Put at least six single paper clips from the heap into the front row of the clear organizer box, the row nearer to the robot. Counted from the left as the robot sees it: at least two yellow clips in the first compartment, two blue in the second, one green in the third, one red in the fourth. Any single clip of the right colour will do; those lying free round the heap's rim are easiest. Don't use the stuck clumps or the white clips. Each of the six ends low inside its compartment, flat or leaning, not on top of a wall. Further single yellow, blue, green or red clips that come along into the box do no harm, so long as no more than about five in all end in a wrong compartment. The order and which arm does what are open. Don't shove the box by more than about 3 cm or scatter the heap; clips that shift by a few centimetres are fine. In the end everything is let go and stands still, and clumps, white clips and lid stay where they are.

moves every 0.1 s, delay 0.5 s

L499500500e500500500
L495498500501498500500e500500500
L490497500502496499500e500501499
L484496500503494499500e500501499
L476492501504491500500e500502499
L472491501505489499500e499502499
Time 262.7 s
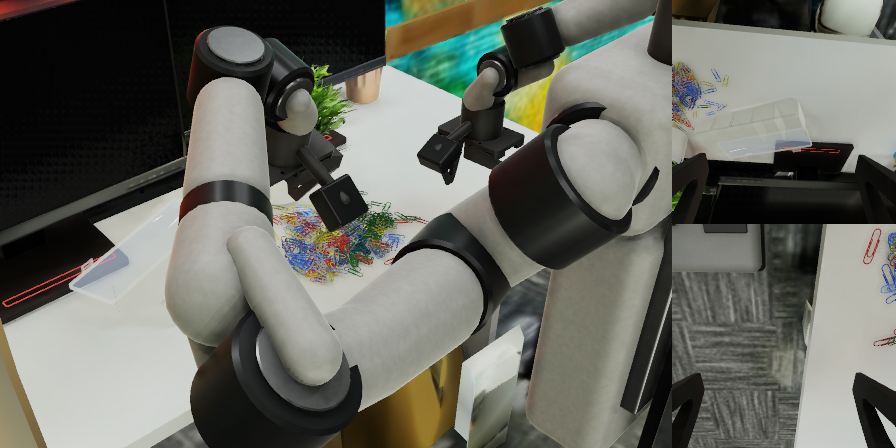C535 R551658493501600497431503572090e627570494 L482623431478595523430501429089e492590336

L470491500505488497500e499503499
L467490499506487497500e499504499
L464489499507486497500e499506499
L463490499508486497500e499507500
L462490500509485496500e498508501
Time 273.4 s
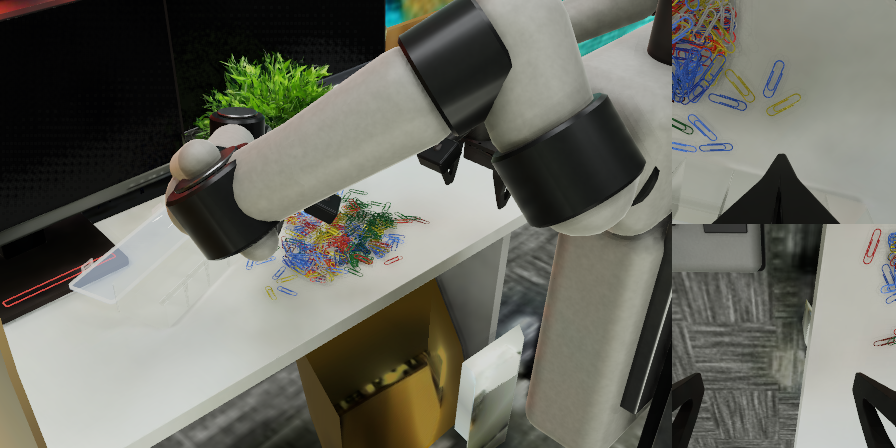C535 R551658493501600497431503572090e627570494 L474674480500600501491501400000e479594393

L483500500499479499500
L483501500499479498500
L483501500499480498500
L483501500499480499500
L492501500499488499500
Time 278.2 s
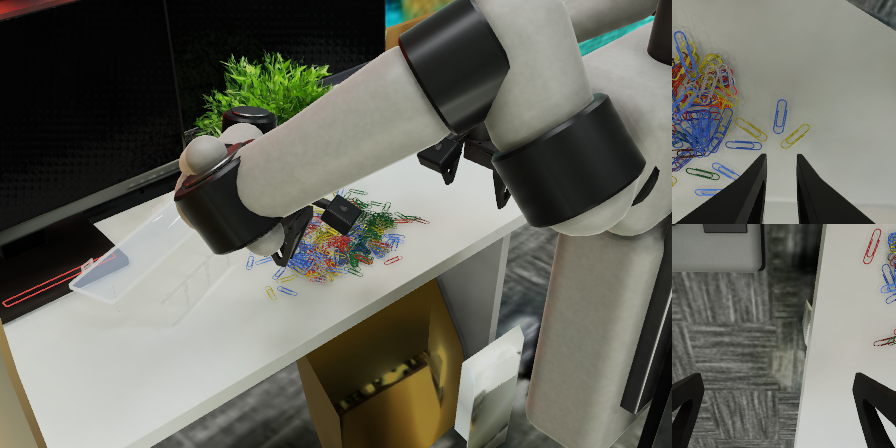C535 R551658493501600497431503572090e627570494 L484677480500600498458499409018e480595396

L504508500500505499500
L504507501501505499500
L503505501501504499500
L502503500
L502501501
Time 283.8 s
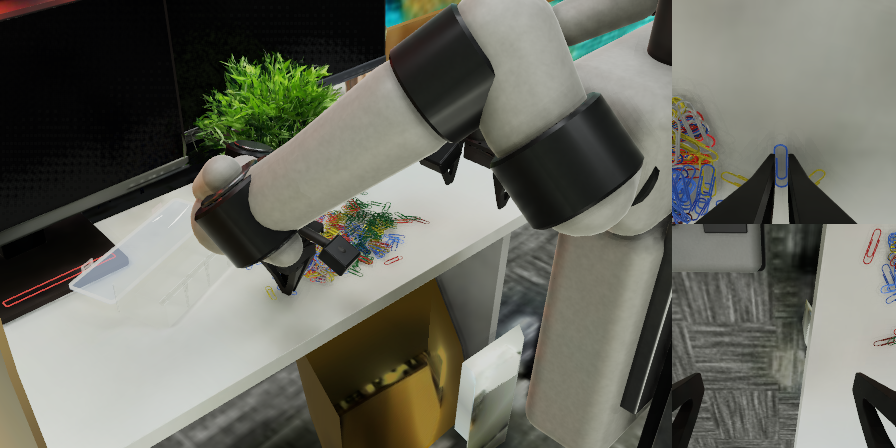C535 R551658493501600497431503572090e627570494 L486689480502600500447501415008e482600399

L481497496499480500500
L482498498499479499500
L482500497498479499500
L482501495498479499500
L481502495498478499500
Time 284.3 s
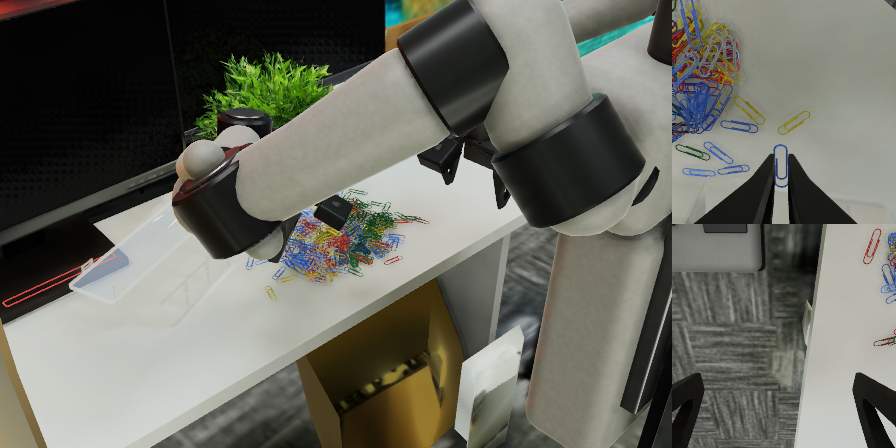C535 R551658493501600497431503572090e627570494 L478676480500600501478501402008e479595394

L482501496499479499500
L482501496499479499500
L484501498499479498500
L484501498499479498500
L484501497499479498500
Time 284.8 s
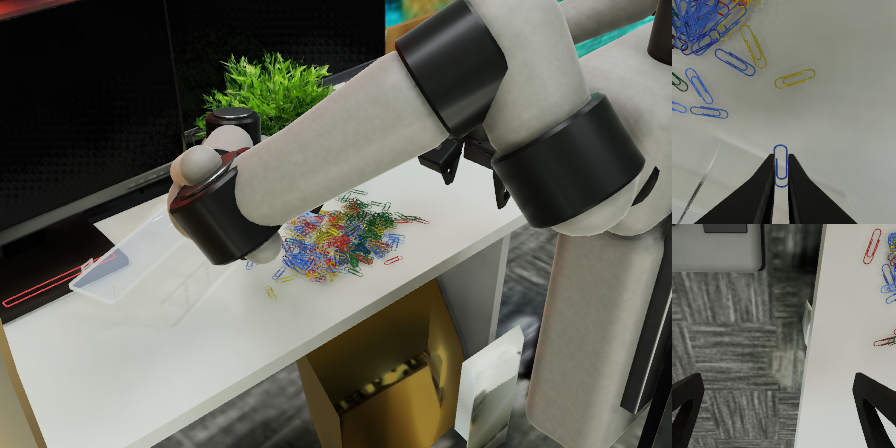C535 R551658493501600497431503572090e627570494 L468675480499600501513501401008e479595394

L485502497499479498500
L492502498498487498500
L495502498498489498500
L494501499499487498500
L491500498500487498500
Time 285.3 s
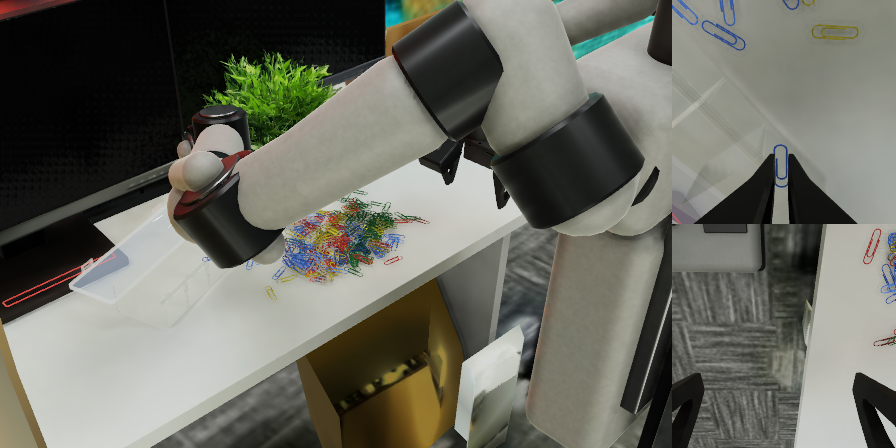C535 R551658493501600497431503572090e627570494 L458675480498600501548502412008e480597395

L496501498499492498500
L499502498499493498500
L498501499499492498500
L496500498499492498500
L496501498499492499500
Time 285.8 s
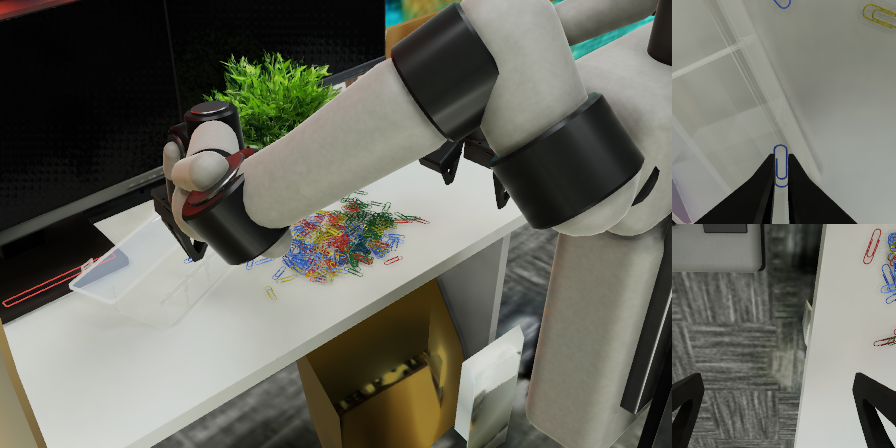C535 R551658493501600497431503572090e627570494 L451675480498600500566501425008e481598398

L497500498499492499500
L497500499500493499500
L499500499500495498500
L501501498499497499500
L502501498
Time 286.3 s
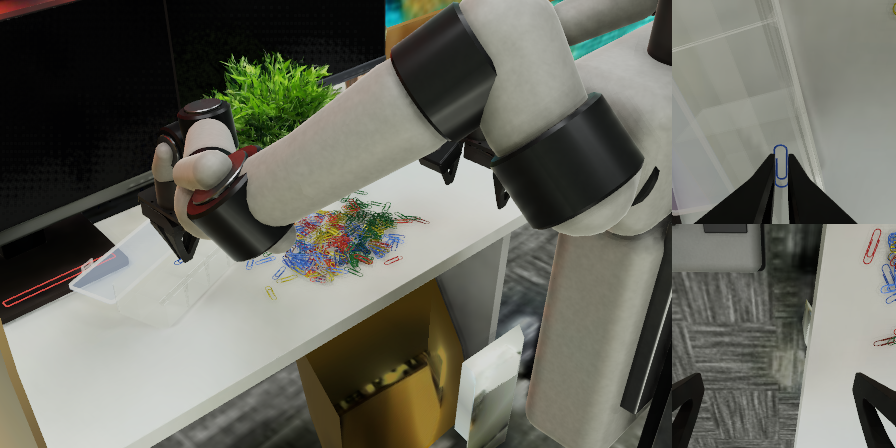C535 R551658493501600497431503572090e627570494 L448676480499600500574501433008e481599400

L503501499
L502501498
L502500498
L501500498
L501501499
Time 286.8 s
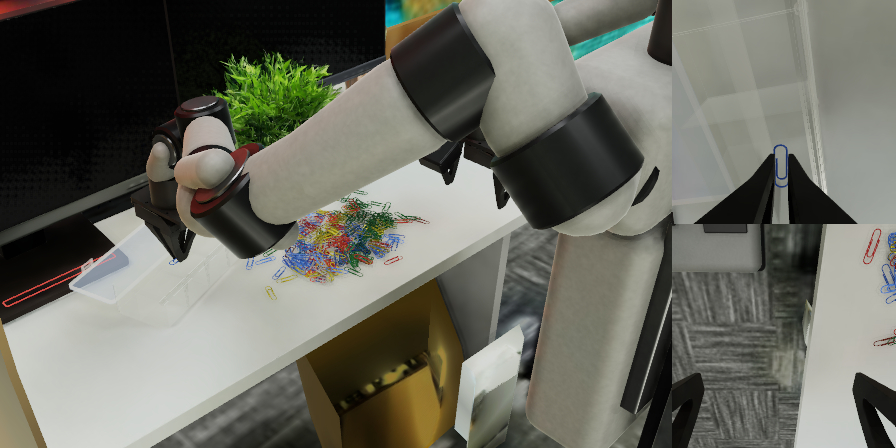C535 R551658493501600497431503572090e627570494 L447675480499600500578501438008e482599402

L501501499
hold
hold
hold
hold
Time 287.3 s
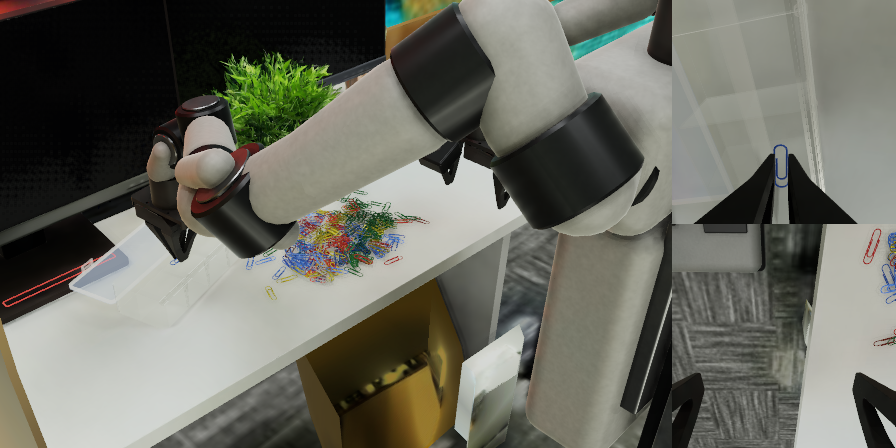C535 R551658493501600497431503572090e627570494 L447675480499600500579500438008e482599402

L502508501
L504517503
L503521503
L500520502
L496511502
L495505503
L496501504502501501514
L497499504502501501506
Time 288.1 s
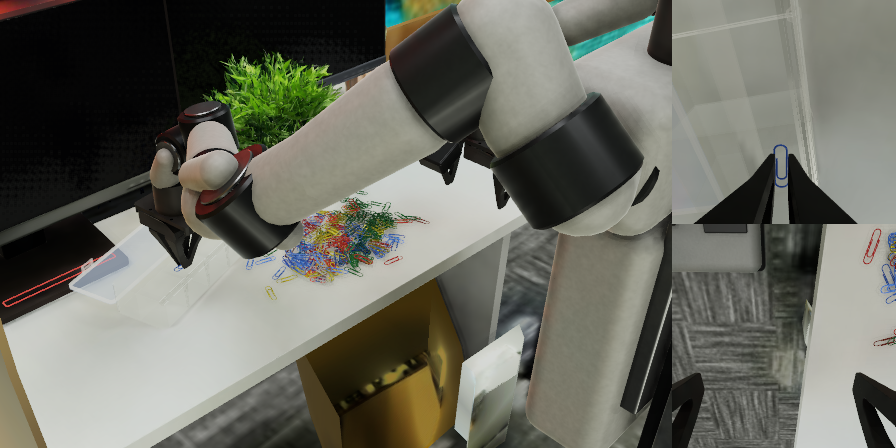C535 R551658493501600497431503572090e627570494 L450681479501600498579498439008e483601403

L496491503
L496484502
L498475504501501501505
L500469505501501501505
L512477514
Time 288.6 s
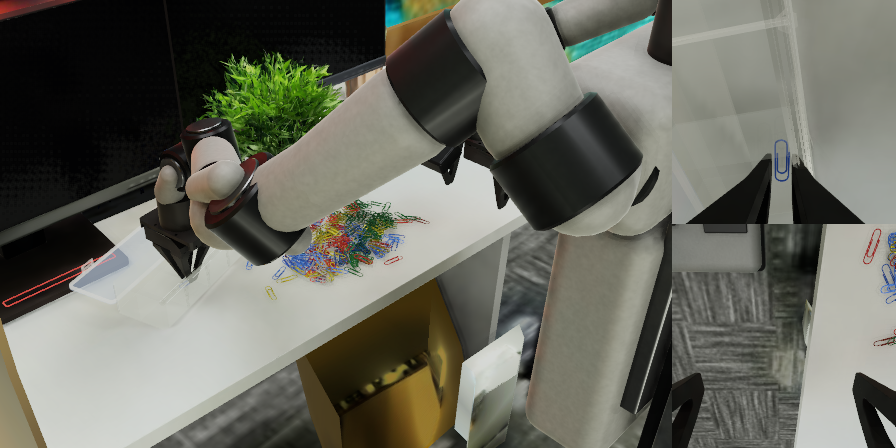C535 R551658493501600497431503572090e627570494 L449684480502600498579498439017e484603404

L522487521
L521495519500502500500
L524498522500503500500
L523498522
L524498523500501501500
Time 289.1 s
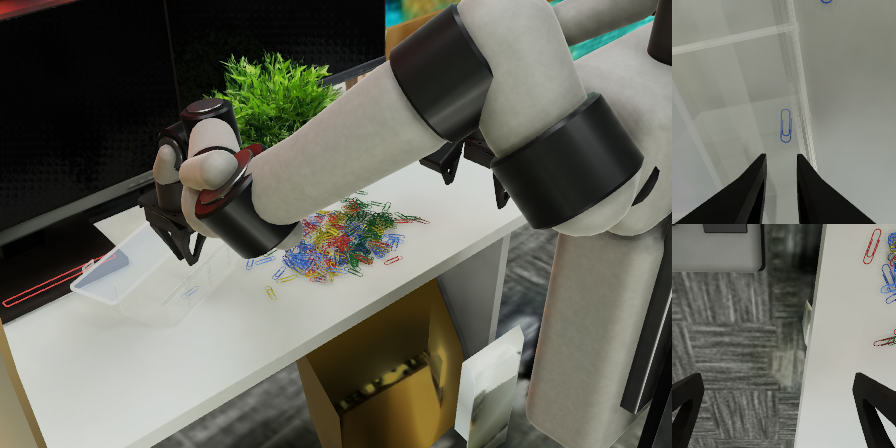C535 R551658493501600497431503572090e627570494 L450674482500600499579500438018e483600404

L527499526
L525500525501502501500
L525502523
L522509521
L516515517
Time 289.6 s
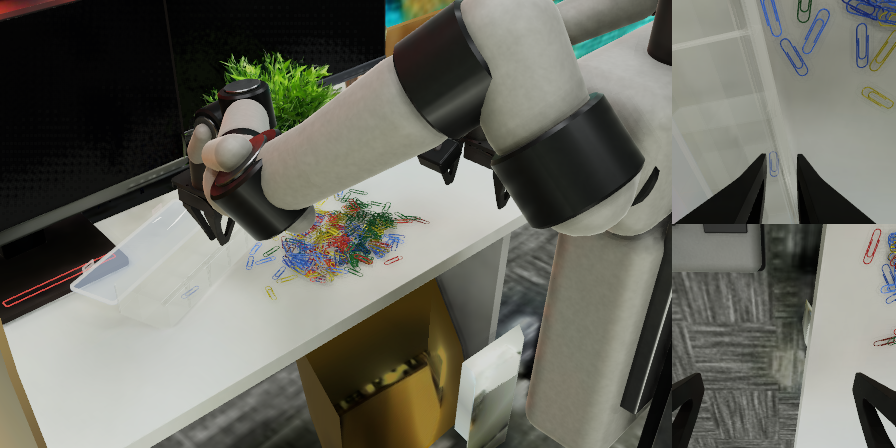C535 R551658493501600497431503572090e627570494 L464674491502600499577498437018e486600411

L513517513500501501500
L509513510
L504509509
L500509507502501502500
L498510504
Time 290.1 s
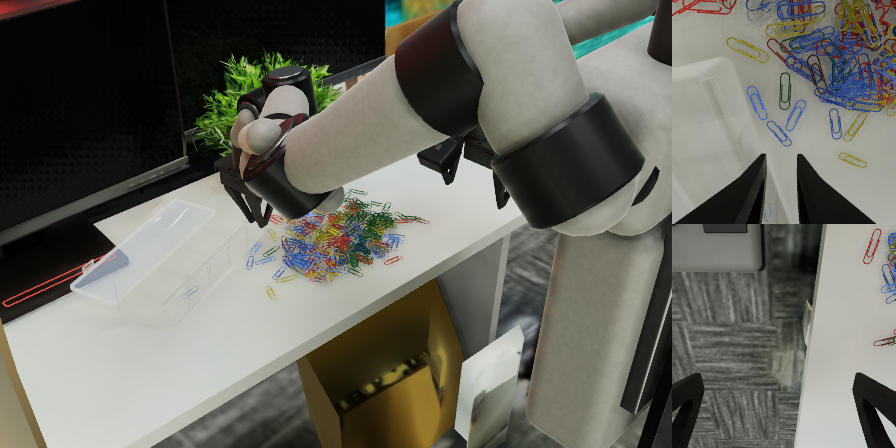C535 R551658493501600497431503572090e627570494 L475677502501600499576498435018e493601420

L498509503
L498506504
L498505504502502501500
L497506503
L496507502
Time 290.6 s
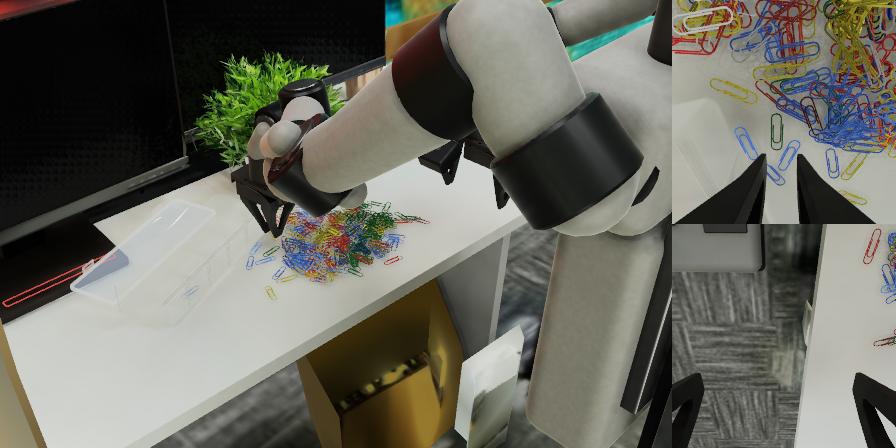C535 R551658493501600497431503572090e627570494 L478683503501600498576498435018e497604424

L496505502
L498502503
L498499504
L497499504
L497499503
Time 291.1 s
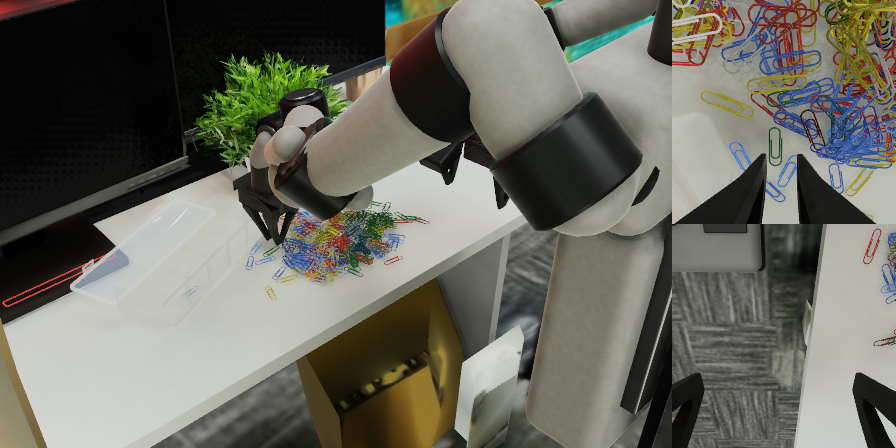C535 R551658493501600497431503572090e627570494 L478686504501600498575498434018e498605425

L498500502
hold
hold
hold
hold
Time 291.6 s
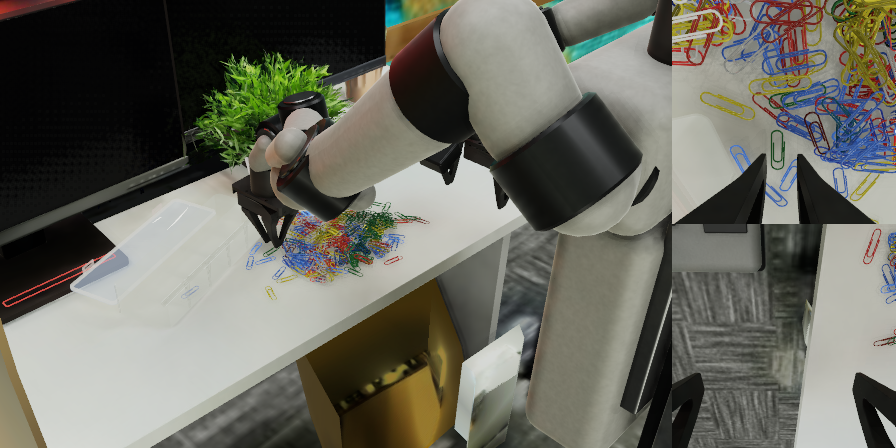C535 R551658493501600497431503572090e627570494 L478687504501600499575499434018e499606425

L500506500
L500512500500502500500
L501513499
L501510499
L500504501501500500495
L501502500500500500495
L501502500500500500495
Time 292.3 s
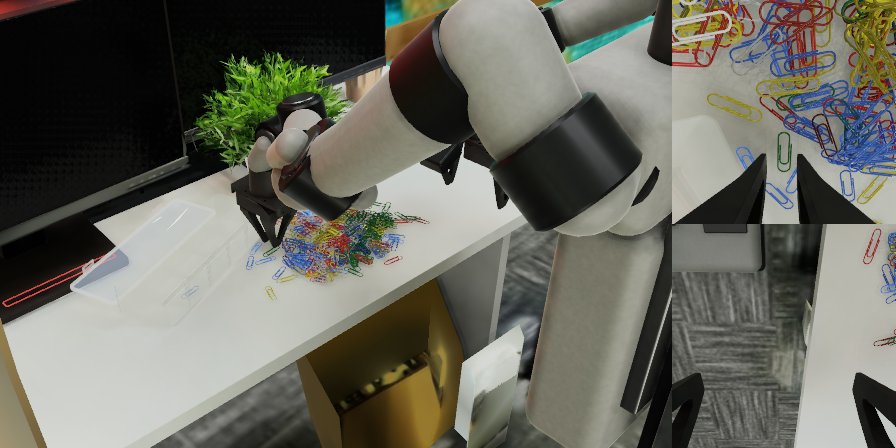C535 R551658493501600497431503572090e627570494 L477689505500600500574500433018e499606426

L502501499500500500495
L501501499500500500495
L501501499500500500495
L501501499500500500495
L501501499500500500495
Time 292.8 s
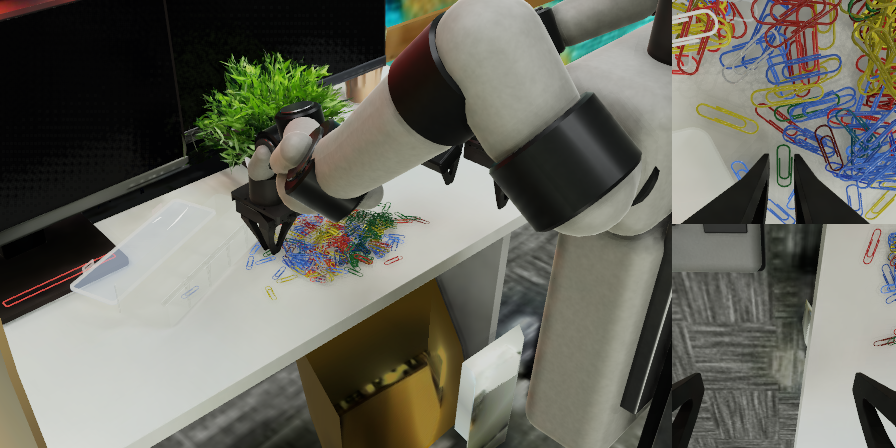C535 R551658493501600497431503572090e627570494 L477691505500600500574500433014e500607426

L501501499500500500495
L501501499500500500495
L501501499500500500495
L501491500500500500507
L501482500
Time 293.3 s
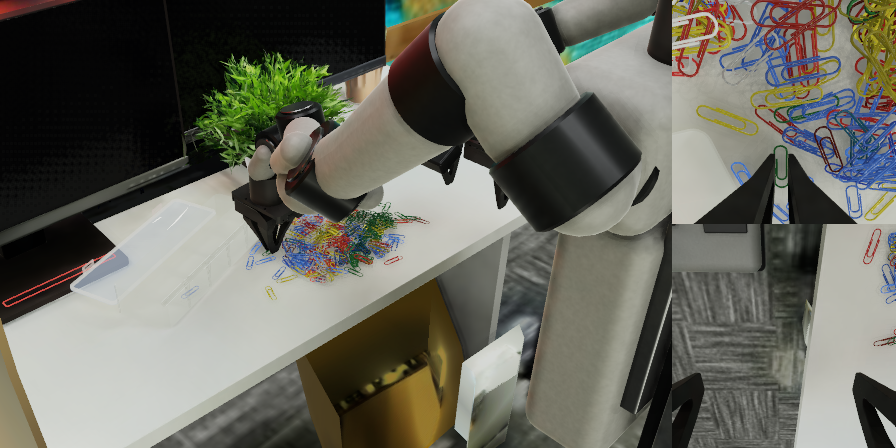C535 R551658493501600497431503572090e627570494 L478691505500600500574500433008e500607426

L494468496501498500500
L484457493502497501500
L472466486502497503500
L466480481502497503500
L476492483
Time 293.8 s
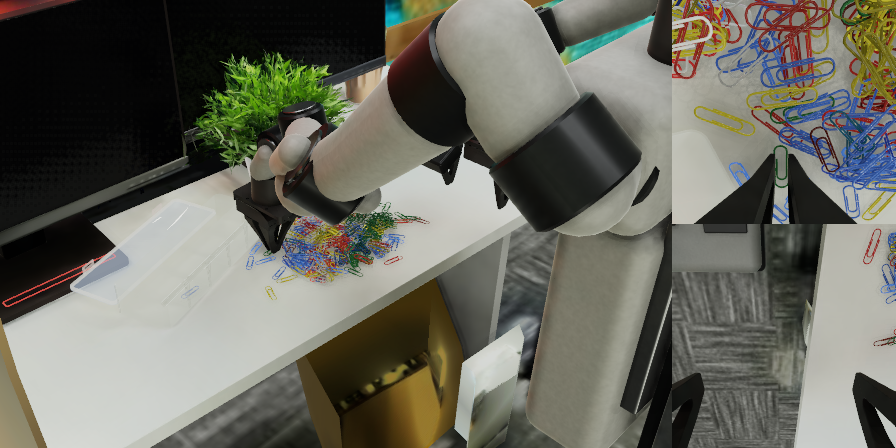C535 R551658493501600497431503572090e627570494 L479689504500600500573500432008e498606424

L477497485500497500500
L479496489502498500500
L479495491
L485498493501499501500
L489500494
